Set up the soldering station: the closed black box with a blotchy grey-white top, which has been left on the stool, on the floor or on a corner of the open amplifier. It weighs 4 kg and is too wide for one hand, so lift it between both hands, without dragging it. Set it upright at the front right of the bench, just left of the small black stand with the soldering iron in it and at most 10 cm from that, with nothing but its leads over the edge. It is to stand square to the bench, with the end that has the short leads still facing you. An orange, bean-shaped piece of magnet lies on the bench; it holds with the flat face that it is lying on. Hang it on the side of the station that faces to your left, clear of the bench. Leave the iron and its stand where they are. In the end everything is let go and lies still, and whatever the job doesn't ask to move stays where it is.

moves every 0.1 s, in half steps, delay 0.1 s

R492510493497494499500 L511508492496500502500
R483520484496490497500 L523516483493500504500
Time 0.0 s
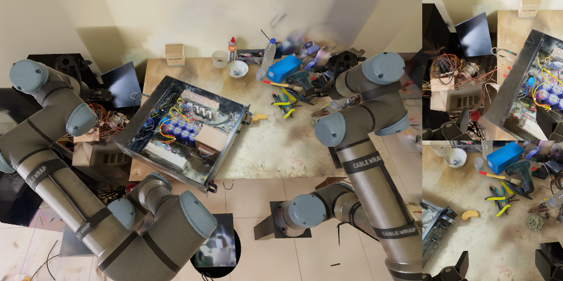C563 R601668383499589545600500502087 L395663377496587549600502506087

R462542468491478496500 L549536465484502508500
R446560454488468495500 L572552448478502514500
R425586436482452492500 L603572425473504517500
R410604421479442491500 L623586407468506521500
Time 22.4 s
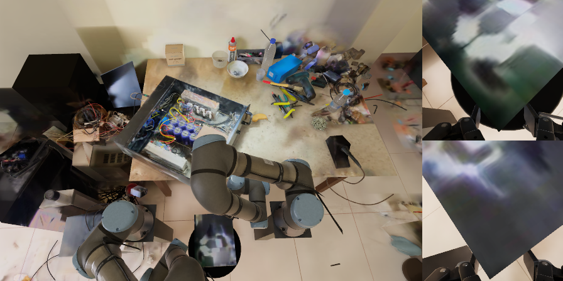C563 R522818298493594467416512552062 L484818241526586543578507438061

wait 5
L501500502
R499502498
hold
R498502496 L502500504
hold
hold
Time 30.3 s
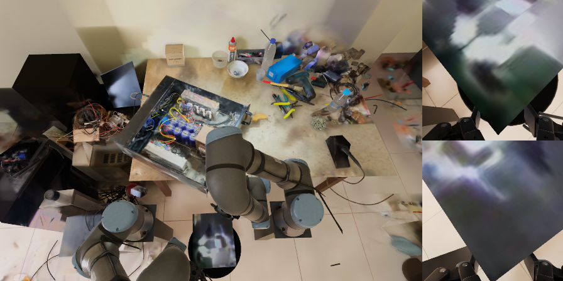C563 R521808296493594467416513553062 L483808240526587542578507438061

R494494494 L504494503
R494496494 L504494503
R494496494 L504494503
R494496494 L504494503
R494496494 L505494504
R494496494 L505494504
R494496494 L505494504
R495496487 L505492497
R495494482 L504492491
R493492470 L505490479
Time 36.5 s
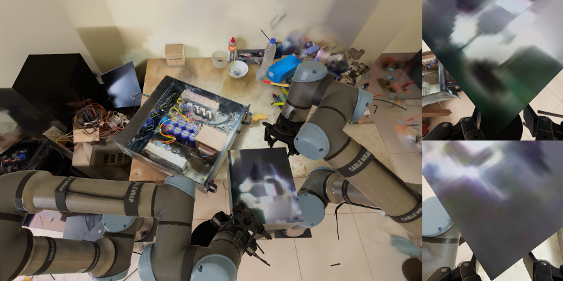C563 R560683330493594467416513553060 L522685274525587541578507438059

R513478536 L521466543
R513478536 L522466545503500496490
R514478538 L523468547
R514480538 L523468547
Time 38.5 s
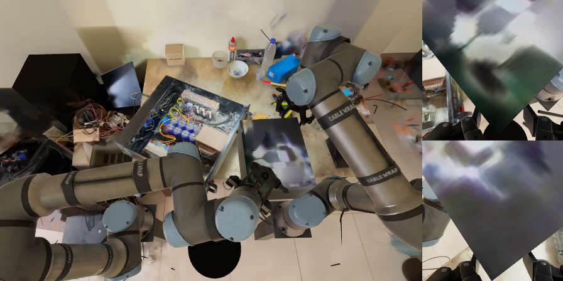C563 R571674354493594467416513553060 L532675298525587542577508437059

R517488536 L524476546
R517490536 L524478546502500495490
R519490535 L524478546
R520492537 L527480547
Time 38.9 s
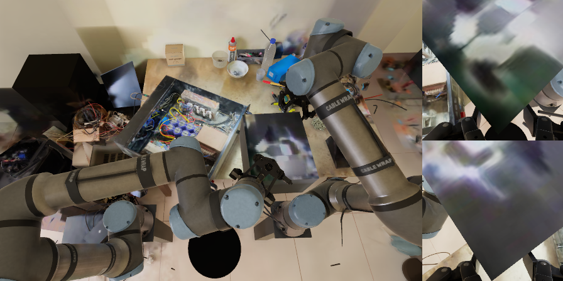C563 R574673359493594467416513553060 L535674303525587541577507437059

R520492537 L528480548
R521492539 L528480548
R521492539 L529480550
R519492535 L527480547
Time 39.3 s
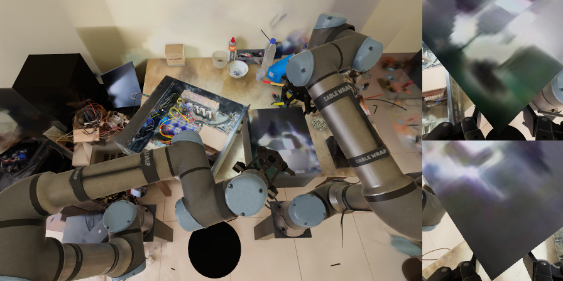C563 R577672365493594467416513553060 L538674309526587541577507437059

R521494534 L527482547
R521496534 L527482547
R522498536 L529484546
R523498535 L530484548
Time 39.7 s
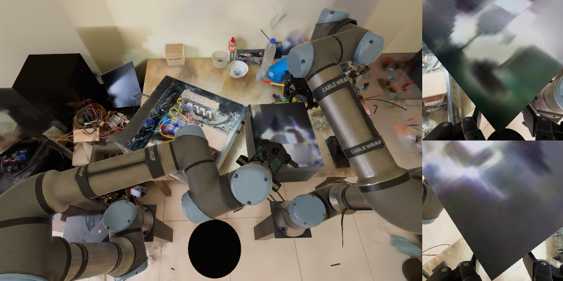C563 R580671369493594467416513553060 L541673314526587541577507437059

R524498537499502503490 L530486548
R524498537 L530486548
R522498533 L529486546
R522500533 L529488546
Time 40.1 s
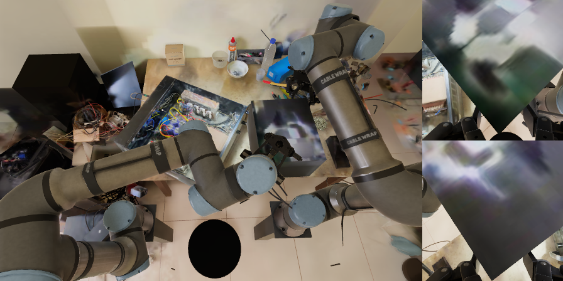C563 R582671374493594467417512554060 L543673318526587541577507437059

R522502533 L529490546
R523504535 L531490545503500496490
R523506535 L532492547
R526508536 L532492547
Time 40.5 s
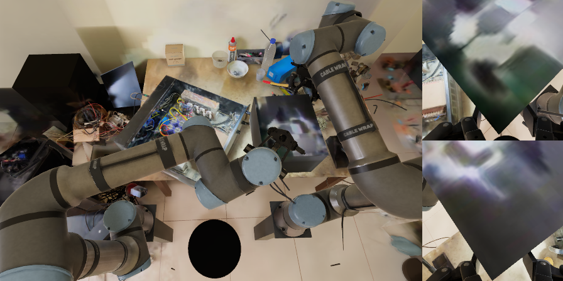C563 R586672379492594467417512554060 L547674323526588541577507437059

R526508536 L532492547
R524508532 L530492543
R523510531 L532494542
R525512530 L531498540
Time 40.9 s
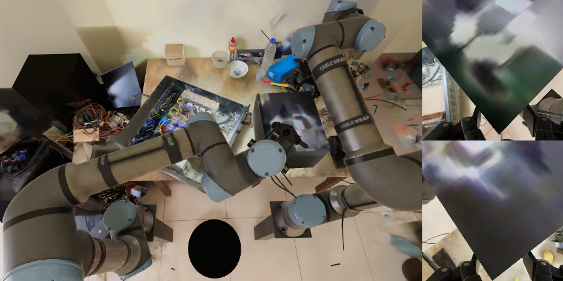C563 R589673383492594467417512554060 L550675328526588541577507436059

R526514532 L533500541
R528516531 L533502541
R528516531 L533502541
R528516531 L533502541
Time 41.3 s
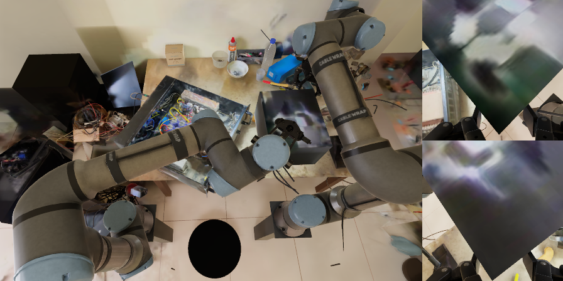C563 R592675387492594467417512554060 L553677331526588541577507436059

R524516528 L532500539
R525518525 L531504538
R525520525 L533506537
R526522523 L532508535
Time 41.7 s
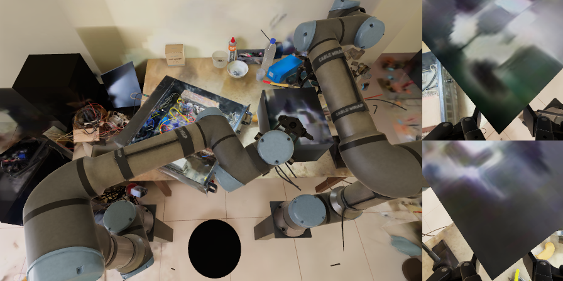C563 R595677391492594467417512554060 L556679335526588541577507436059

R527524524 L532510535
R528526523 L532512535
R528526523 L535512536
R525524521 L531510533
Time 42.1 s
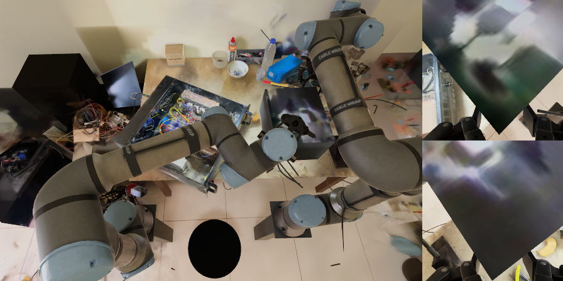C563 R599680394492594467417512554060 L560683339526588541577507436059

R526526518 L532512530
R525528516 L531512529503500496490
R525532516 L531516529
R526534515 L531516529
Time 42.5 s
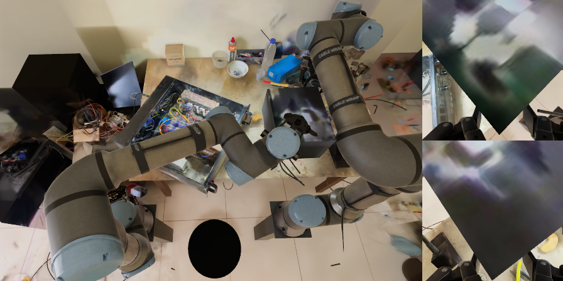C563 R603684397492594468417512554060 L564686342526588541577507436059

R526536515496502502490 L533518528
R526536515 L533518528
R524532512 L532516526
R524534510 L531516524
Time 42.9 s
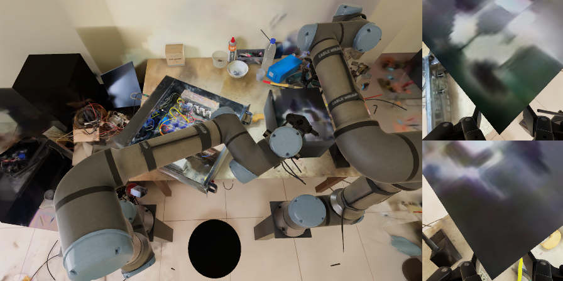C563 R606688400492594467417512555059 L567690344526588541577507436059

R524534510 L531518524
R524538507 L532518522
R524538507 L532520522
R524540507 L532520522
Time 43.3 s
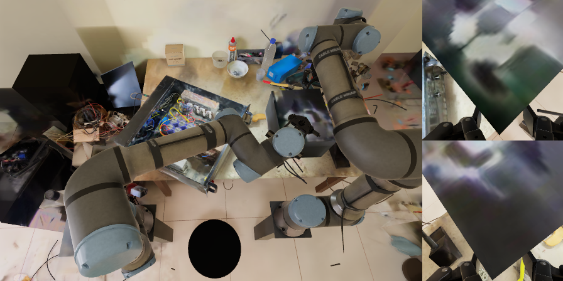C563 R609692401492594467417512555059 L570695346526588540577507436059

R524540507 L532520522
R523536506 L531518520
R523538506 L531518520
R522538504 L530518518
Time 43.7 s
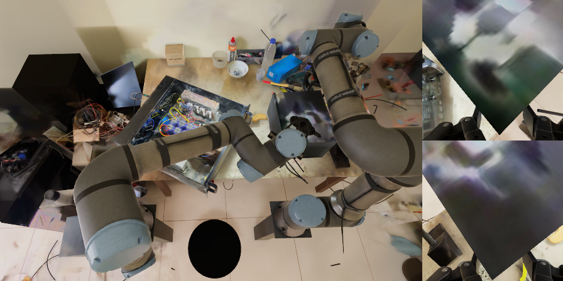C563 R612696403492594467417512555059 L573699347526588540576507436058

R524540503 L532520517
R524540503 L531522515
R524542503 L533522514
R526542502 L533522514
